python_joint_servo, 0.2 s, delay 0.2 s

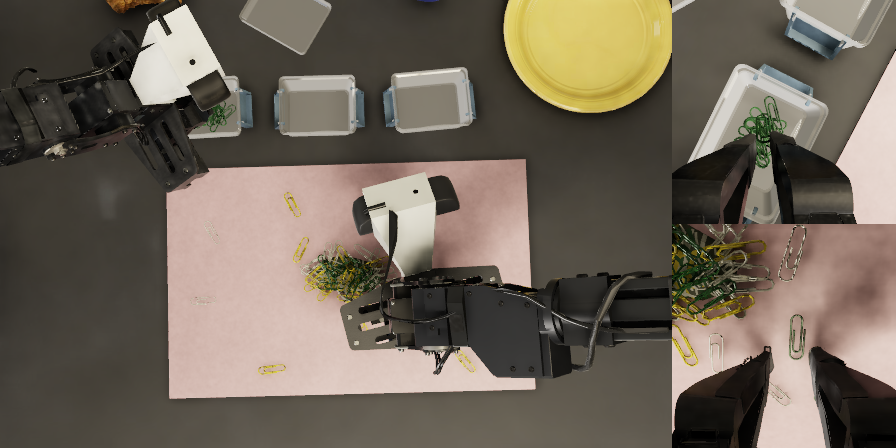R joints 4 23 18 0 51 79, -29 -72 15, -1 0 -100, 25 -97 0, 21. L joints 27 0 46 3 16 -4, 173 143 56, 23 -42 -88, -87 -49 1, 7. Camera 3 -3 862, 7 2 -100, 0 -100 -2
right.servo_j([0.075, 0.393, 0.308, 0.002, 0.898, 1.380])
right.gripper.move(0.021)
left.servo_j([0.469, -0.004, 0.796, 0.046, 0.281, -0.065])
left.gripper.move(0.007)

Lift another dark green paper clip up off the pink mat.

right.servo_j([0.079, 0.397, 0.315, -0.004, 0.903, 1.387])
right.gripper.move(0.022)
left.servo_j([0.478, 0.000, 0.804, 0.052, 0.284, -0.069])
left.gripper.move(0.003)
